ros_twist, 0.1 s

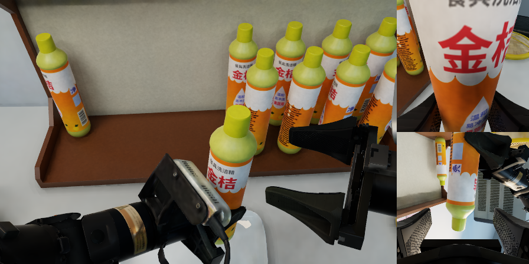R 241 -64 266, 42 89 -17, -90 43 2, 83. L 267 -1 154, 48 -79 -37, -85 -53 2, 43. Camera 22 32 550, 69 0 -72, -1 -100 -1

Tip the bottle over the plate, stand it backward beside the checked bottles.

right_twist: {linear: {x: 0.002, y: -0.006, z: -0.021}, angular: {x: 0.01, y: 0.04, z: -0.05}}
right_gripper: {position: 0.084}
left_twist: {linear: {x: 0.001, y: -0.007, z: 0.003}, angular: {x: 0.00, y: -0.04, z: -0.03}}
left_gripper: {position: 0.000}
